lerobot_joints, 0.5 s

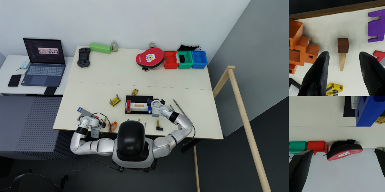R joints -59 -60 54 -21 -58 -25 70, 350 -121 143, 71 -1 -71, 0 100 -1, 81. L joints -2 65 4 -19 58 -86 -57, 194 239 39, 23 -4 -97, 17 99 0, 37. Camera -155 -40 1126, 48 0 -88, 3 -100 2
{"right_j1.pos": -58.6, "right_j2.pos": -60.5, "right_j3.pos": 53.7, "right_j4.pos": -20.6, "right_j5.pos": -58.5, "right_j6.pos": -24.5, "right_j7.pos": 70.4, "right_grip.pos": 99, "left_j1.pos": -2.2, "left_j2.pos": 65.4, "left_j3.pos": 4.5, "left_j4.pos": -18.6, "left_j5.pos": 57.6, "left_j6.pos": -86.3, "left_j7.pos": -57.0, "left_grip.pos": 46}

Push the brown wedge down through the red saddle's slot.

{"right_j1.pos": -58.6, "right_j2.pos": -60.5, "right_j3.pos": 53.7, "right_j4.pos": -20.6, "right_j5.pos": -58.5, "right_j6.pos": -24.5, "right_j7.pos": 70.4, "right_grip.pos": 100, "left_j1.pos": -2.3, "left_j2.pos": 63.8, "left_j3.pos": 1.1, "left_j4.pos": -18.7, "left_j5.pos": 71.4, "left_j6.pos": -84.0, "left_j7.pos": -46.3, "left_grip.pos": 37}
